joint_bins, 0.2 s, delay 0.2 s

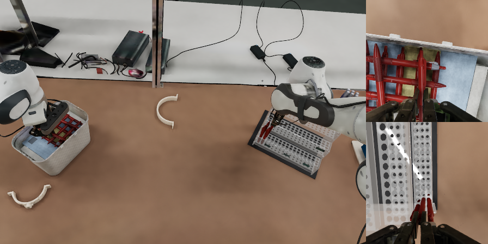R joints 0 22 3 -107 -1 129 126, 638 -491 172, 1 -1 -100, -85 53 -1, 9. L joints 19 20 -35 -118 17 133 91, 579 397 153, 0 0 -100, -90 43 0, 9. Camera -10 -6 1097, 57 -9 -82, -3 -100 9

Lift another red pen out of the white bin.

128 128 128 128 128 128 128 1 128 128 128 128 128 128 128 0
